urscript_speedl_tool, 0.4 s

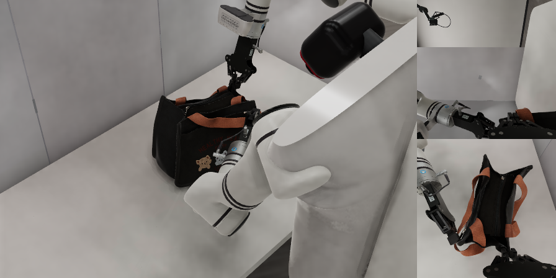R 71 891 1180, -23 95 -20, -67 -1 74, 12. L 120 908 1077, 31 0 95, 0 100 0, 3. Camera 1072, 0 68 73, 100 0 0

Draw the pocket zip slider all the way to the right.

speedl(in_tool([-0.001, 0.000, -0.001, 0.00, 0.00, 0.00]), a=5) # right
rq_move(255) # right
speedl(in_tool([0.000, -0.001, 0.001, 0.00, 0.00, 0.00]), a=5) # left
rq_move(255) # left
